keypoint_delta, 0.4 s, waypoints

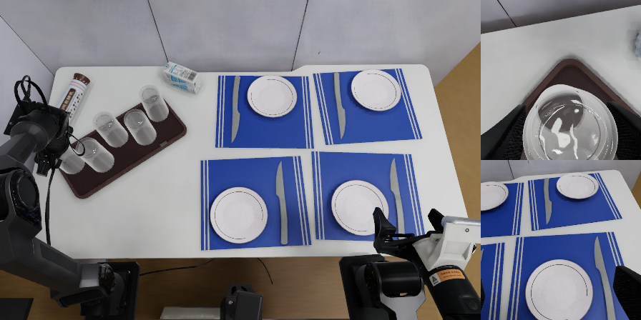R 314 597 117, -1 55 84, 100 5 -2, 100. L -476 762 317, -42 91 7, 17 0 99, 59. Camera 863, 0 93 36, 100 0 0

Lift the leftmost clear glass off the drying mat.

R490496511485500487469524493 L493470489492499459506499540
